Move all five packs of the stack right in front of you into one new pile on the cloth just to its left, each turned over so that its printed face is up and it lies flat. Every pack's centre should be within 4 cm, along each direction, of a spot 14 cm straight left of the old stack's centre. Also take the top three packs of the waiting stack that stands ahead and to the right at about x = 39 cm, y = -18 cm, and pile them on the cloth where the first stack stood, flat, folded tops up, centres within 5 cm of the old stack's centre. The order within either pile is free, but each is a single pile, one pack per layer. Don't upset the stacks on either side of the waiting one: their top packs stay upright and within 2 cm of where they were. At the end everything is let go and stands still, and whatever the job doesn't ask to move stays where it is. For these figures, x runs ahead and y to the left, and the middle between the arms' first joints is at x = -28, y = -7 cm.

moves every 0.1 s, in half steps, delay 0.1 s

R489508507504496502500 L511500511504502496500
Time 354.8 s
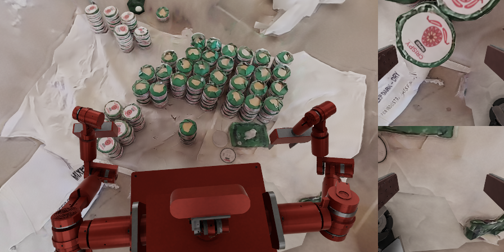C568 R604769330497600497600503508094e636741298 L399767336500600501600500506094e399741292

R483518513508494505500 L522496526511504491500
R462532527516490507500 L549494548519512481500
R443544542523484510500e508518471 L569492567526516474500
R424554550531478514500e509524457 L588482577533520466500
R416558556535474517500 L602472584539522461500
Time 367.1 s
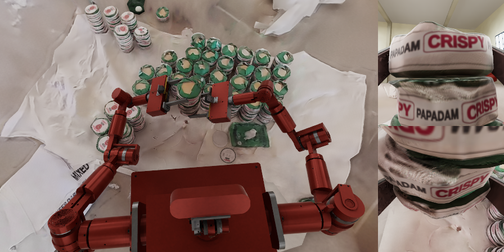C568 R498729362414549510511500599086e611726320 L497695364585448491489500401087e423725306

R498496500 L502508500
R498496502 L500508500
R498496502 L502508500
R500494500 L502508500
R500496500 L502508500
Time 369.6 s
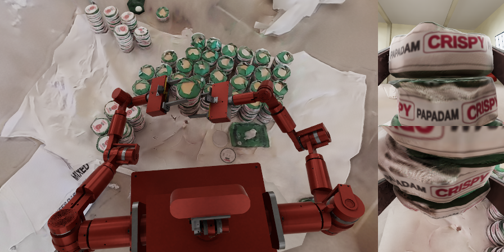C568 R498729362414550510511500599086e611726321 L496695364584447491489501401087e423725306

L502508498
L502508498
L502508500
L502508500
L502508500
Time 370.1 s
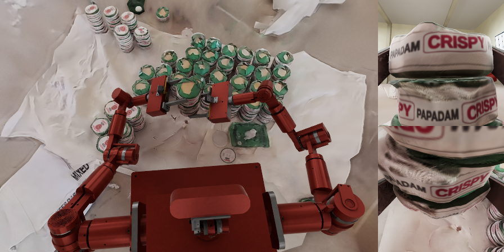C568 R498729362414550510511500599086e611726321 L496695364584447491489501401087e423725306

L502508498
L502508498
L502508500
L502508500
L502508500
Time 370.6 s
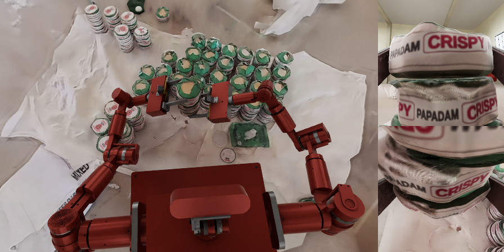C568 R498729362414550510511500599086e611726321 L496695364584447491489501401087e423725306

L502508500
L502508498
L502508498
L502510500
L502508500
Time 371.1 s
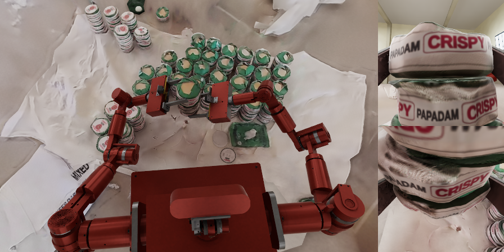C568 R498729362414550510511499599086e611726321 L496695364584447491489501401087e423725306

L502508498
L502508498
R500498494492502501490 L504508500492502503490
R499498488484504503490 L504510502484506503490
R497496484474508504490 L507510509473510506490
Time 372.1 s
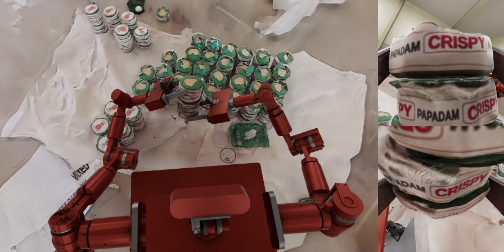C568 R497726353410544500522545587086e606732317 L499697371588453502478455413087e421729304

R498474494447516516490 L520522522446516518490
R498472496446514518490e478526476 L521524520446516520490
R498472500446512520490e474528476 L521524516446512522490
R500470502446512522490 L519524513446512524490
R501468508446510522490 L515526509446510524490e461478515
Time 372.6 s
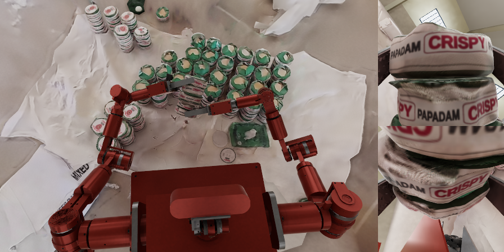C568 R496717349404526491519586548086e601737312 L505702378596472510480414452087e415727305

R503466512448508524490 L516524507446508524490
R507466515448506524490 L512526505448504524490
R508466521448506524490 L510524503448502524490
R510466523448502522490 L506524498446500524490
R512468525448500522490 L504522496448498524490
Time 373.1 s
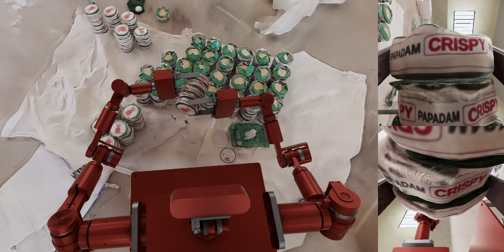C568 R497706349401498488499600495086e597742307 L508710382599502515501400505087e406719310

R514472523448496522490 L503520492448496522490
R516476525450494520490 L503518490448496520490
R518476529450492518490 L501518486448494520490
R518478529448490518490 L499512484448490520490
R518482531451490516490 L499508482450488518490e503470510
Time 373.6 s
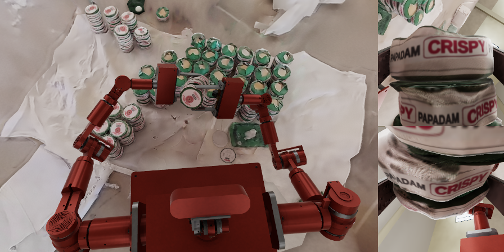C568 R502695355405472488483580443086e592743305 L507718381595529514516420558087e400707314

R518486531451488512490 L501506482451488514490e513478509
R516488533451484510490 L504504478449486512490
R513490535449484510490 L504498476449486510490
R512492533449482506490 L504494476449484508490
R510492531448480504490e509490513 L506492476449482506490e518490505
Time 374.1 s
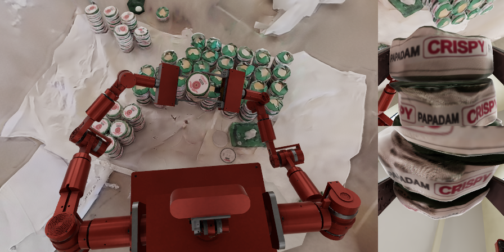C568 R508688365411455494487538409086e590740307 L506722376588548507512464592087e401699317

R506490527456482501490e509490513 L507490481458486503490e522504502
R502492522464484499490 L509490483462488501490
R499492512474488498490 L507492486472490500490
R498492506482492499490 L505492492482492499490
R496500500492494497490 L502494496492496499490e508512499
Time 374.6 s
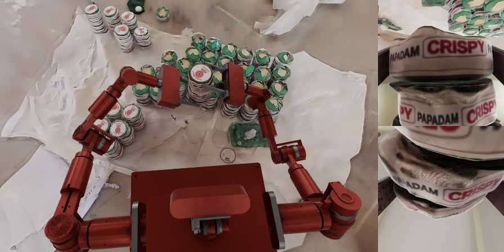C568 R510685374412452500498502400086e590737310 L508720370586552500501499600087e404697318

R494506496 L502496500e508512499
R494508494
R497510492
R496510494
R494508494
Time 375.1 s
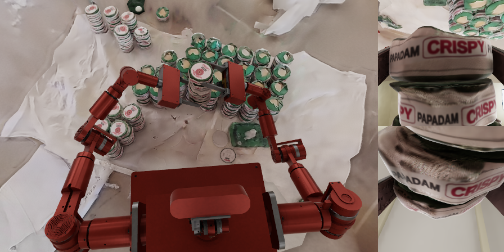C568 R510684374412453501499500400086e590737311 L508720370586552499500502600087e405698318

R496506496
R498504498
hold
hold
hold
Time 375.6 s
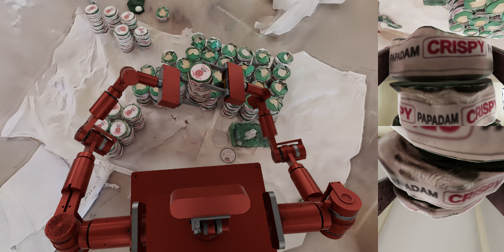C568 R509685374412453500500500400086e590737311 L508720370586552499500501600087e405698318

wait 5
R500500500500500500514
R500500500500500500509
hold
hold
hold
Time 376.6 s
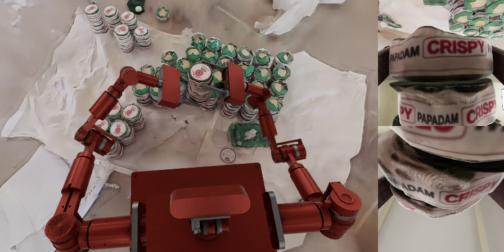C568 R509685374412453500500500400096e591737311 L508720370586552499500502600087e405698318

hold
R510502501
R520504500
R538508499
R554512500
R554530502511500491500 L492510497500498500490e498530494
R548548502519498481500 L486520495500496500490e491546487
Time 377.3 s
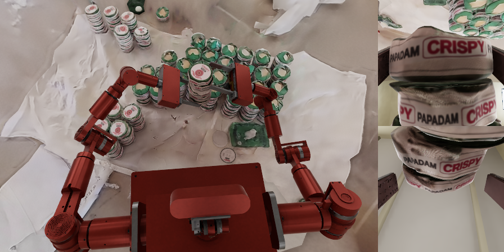C568 R519687373411454499500503400096e596737311 L508720370586552500499501600087e404699317

R528574502539496467500 L473546490500490500490
R512596503556494454500 L459564485500484498490
R510594503554494452500 L447584480500482500490
R508590505549494456500 L439594479500478500490
R506592504547494457500 L440596477500478500490
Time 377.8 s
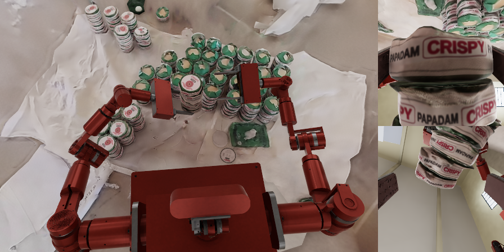C568 R524709374402492483512542410096e606725321 L498735366585551511486501599087e392717308

R508590505549494458500 L437596479498478500490e450584424
R510590505549494456500 L439596479500478500490e460586415
R508590507549496456500 L440598477500478498490
R507592513549496458500 L438602475498476498490
R507590515549494458500 L436608475498474500490
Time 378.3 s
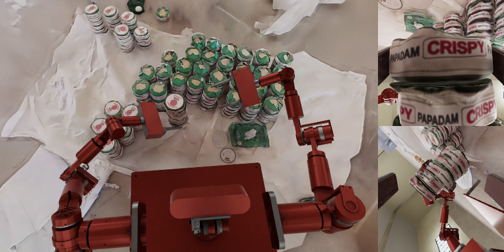C568 R526734376410541486540568439096e611720324 L482761360581550529466501594087e379737286

R507588519549494456500 L446600478500478500490e504572394
R506584521549496456500 L453590480500480500490e526568400
R506582525549496458500e495524488 L455596481498476500490
R506582527549494458500e485528485 L453604480498474500490
R504580528549494458500 L459602483500478500490
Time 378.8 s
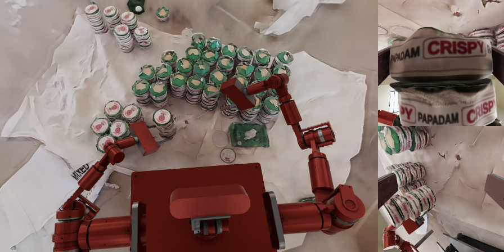C568 R528758382435575512571565474096e613725321 L467787355573550547446501584087e379753261

R502578530549494458500 L467600485500482500490e539532433
R504578532549494456500 L479594490498490500490e533520460
R502576532551494456500e466540473 L488586495
R502576532551494458500e457552465 L492558499
R500578530549494458500 L498538500
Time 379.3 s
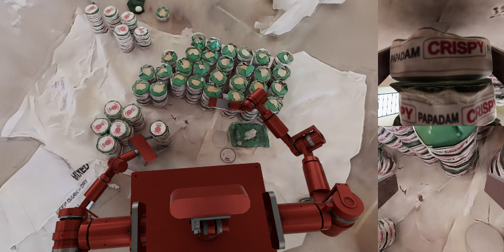C568 R529779391468581549594535504096e608732316 L461812352568551554437501578087e384758249

R502566528543494461500 L502526502
R498556522539494467500 L500520500e508504499
R499538516526496478500e457542455 L500510500e508504497
R498524506515498485500e463538455 L502508498
R500516500506500494500 L500506498
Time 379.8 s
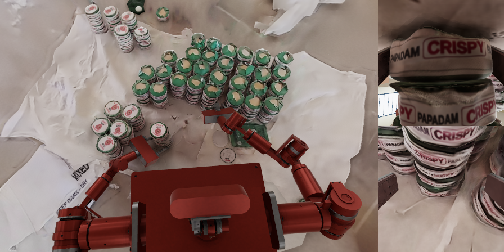C568 R529794397488567573599502515096e598742308 L461817353568549554438500578087e385758251

L500504498
L500504498
L500504498
L500504496
L500504496
L500504498
L500504496
R497506510504502500500 L500500496
R496512522506502500500 L500498498
R493522538510502501500 L500500496498498500514
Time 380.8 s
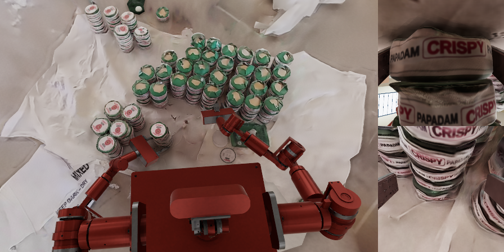C568 R529797400489564576599500514096e594744305 L461817353568550554437500578087e385758250

R490530551516504503500e451504482 L500502496500498500508
R490522549516504501500e447502482 L491500489498498502500
R489514539512502501500 L481496483496498504500
R492506529508502501500 L464486467491496511500
R495500520506502500500 L451474454485492517500
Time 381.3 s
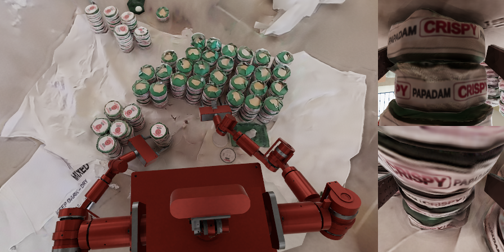C568 R527802411491555583599501511096e585743304 L458813352566551556435501576095e385758247

R497500508504500500471 L459478461487492515500
R500500502500500500471 L470484474489494511500
R500500500500500500482 L485494485494498506500e525508482
R500500500500500500482e495506492 L496502494e523508490
R500500500500500502482e495506492 L502504496
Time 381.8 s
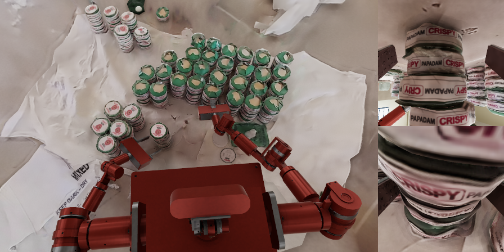C568 R526802412491553584599500511086e582742304 L450808346557561555431500572095e388760238

L500504498
L498504498
L500504496
hold
hold
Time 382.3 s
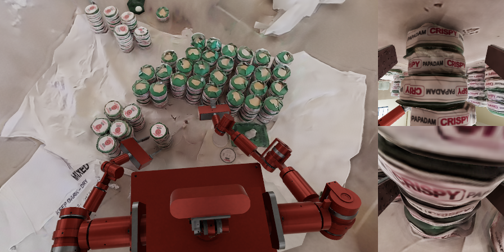C568 R526802412490553584599501511086e582742303 L450808345557561554431500572095e389760238

hold
hold
R500492500
R500486498
R502474498502498500490
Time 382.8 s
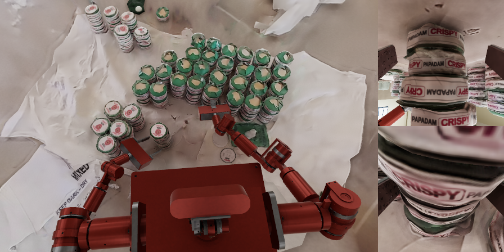C568 R526802412491553584599501511086e583743303 L450808345557561554431500572095e389760238

R502462498
R500470498
R500480498502498500490
R500488500
hold
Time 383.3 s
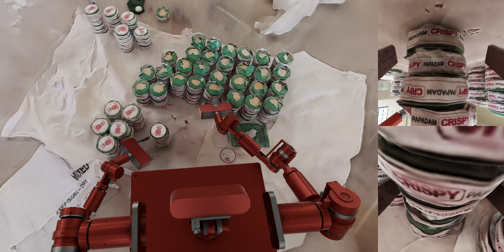C568 R527795411490552585599500512086e587744303 L450808345557561554431500572095e389760238

hold
hold
R496490496500494500490
R495482490500488500490
R492472479500480500490
R488464471500472500490
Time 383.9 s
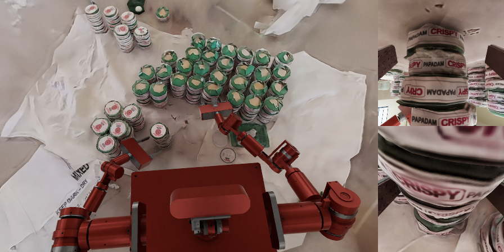C568 R525792409483552584598500520086e592745303 L450808345557561554431500572095e389760238

R479464458500460500490
R472470446500452500490
R468482441500450502490
R464490441500448502490
R464492441500450500490e553480512
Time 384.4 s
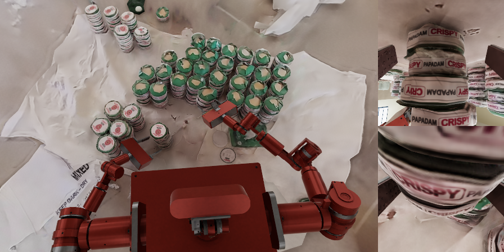C568 R517785395450552569581499559086e613743306 L450808345557561554431500572095e389760238

R466490441500452502490e539478513
R464496441498452504490
R468500445498452502490
R466510445498454502490e486512493
R461522437496454504490e465528481
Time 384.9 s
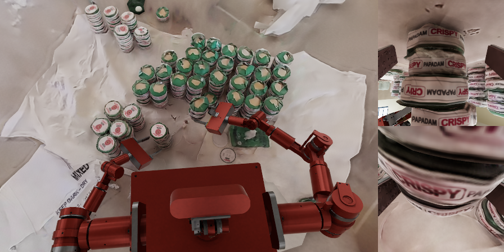C568 R509785379425553539544498590086e621737311 L450808345557561554431500572095e389760238

R461540431496468504490
R463554435498484504490
R468574439500484500490
R470584442498484500490e438548449
R475570454498488502490e437542451
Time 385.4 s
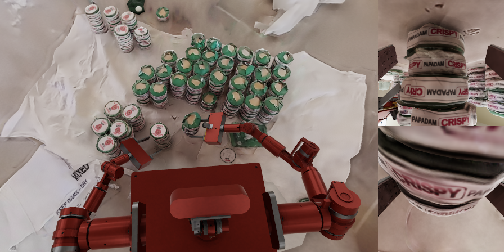C568 R500801363417553518520498598086e612745304 L450808345557561554431500572095e389760238

R481558464496492502490
R487542481
R493530489
R496524496e467510481
R498522498e465508483
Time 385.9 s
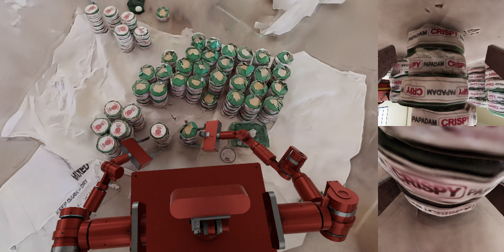C568 R497814357416553514516499599086e601751297 L450808345557561554431500572095e389760238

R496514498
R496508498
R498502500500500502514
R498500500500498500509
hold
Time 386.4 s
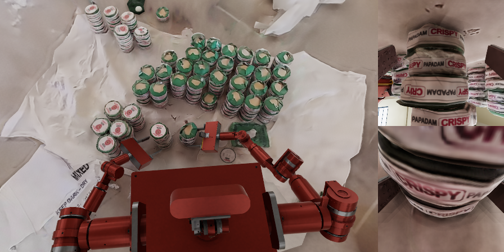C568 R496817357416552514516499599093e596752295 L450808345557561554431500572095e389760238

hold
hold
hold
R512496497
R524492496
R551482494
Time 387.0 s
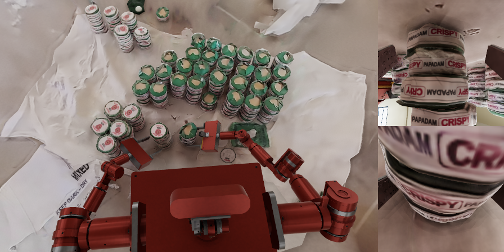C568 R498814357415551513515499599095e600752295 L450808345557561554431500572095e389760238

R571470489
R561474493
R544480495
R522490498
R506500500
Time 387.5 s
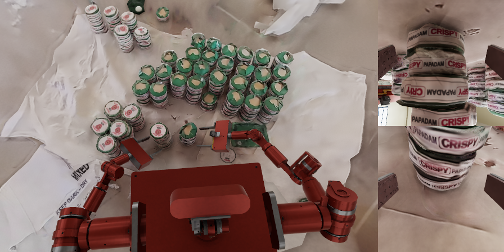C568 R510808355415551513515499599095e614753292 L450808345557561554431500572095e389760238

hold
hold
hold
hold
hold
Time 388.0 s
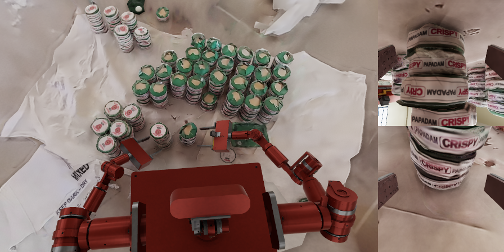C568 R510808355415551513515499599095e615753292 L450808345557561554431500572095e389760238

hold
hold
hold
hold
hold
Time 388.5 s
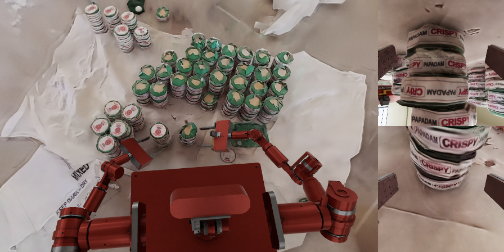C568 R510808355415551513515499599095e615753292 L450808345557561554431500572095e389760238

hold
hold
hold
hold
hold
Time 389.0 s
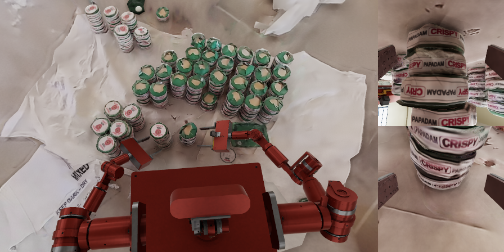C568 R510808355415551513515499599095e615753292 L450808345557561554431500572095e389760238

done
